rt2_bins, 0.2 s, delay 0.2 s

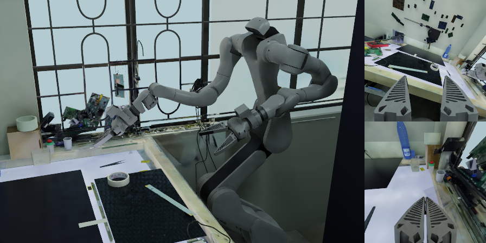R 752 -198 39, 76 -7 -64, -10 -100 0, 2. L 353 257 173, 92 -1 -38, 12 -94 32, 119. Camera 955 1633 814, -31 -89 -34, -94 33 0

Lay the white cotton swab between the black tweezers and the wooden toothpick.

0 117 148 128 129 128 125 253 128 128 128 128 128 128 3
